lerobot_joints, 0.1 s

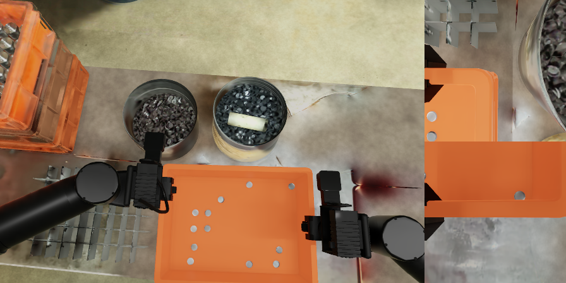R joints -20 -65 44 -124 -141 40 -83, 283 -238 146, 3 -2 -100, -1 -100 2, 11. L joints -65 51 -88 -109 148 29 74, 364 159 140, 3 -2 -100, 0 -100 2, 11. Camera 279 23 960, 27 1 -96, 3 -100 0
{"right_j1.pos": -20.2, "right_j2.pos": -64.6, "right_j3.pos": 43.7, "right_j4.pos": -123.7, "right_j5.pos": -140.9, "right_j6.pos": 40.3, "right_j7.pos": -83.1, "right_grip.pos": 10, "left_j1.pos": -64.7, "left_j2.pos": 51.4, "left_j3.pos": -88.5, "left_j4.pos": -108.8, "left_j5.pos": 147.8, "left_j6.pos": 29.5, "left_j7.pos": 74.0, "left_grip.pos": 11}

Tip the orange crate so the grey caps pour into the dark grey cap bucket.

{"right_j1.pos": -27.5, "right_j2.pos": -72.4, "right_j3.pos": 44.0, "right_j4.pos": -133.0, "right_j5.pos": -142.3, "right_j6.pos": 40.4, "right_j7.pos": -82.7, "right_grip.pos": 0, "left_j1.pos": -63.9, "left_j2.pos": 60.2, "left_j3.pos": -85.0, "left_j4.pos": -128.2, "left_j5.pos": 144.8, "left_j6.pos": 15.0, "left_j7.pos": 77.5, "left_grip.pos": 0}
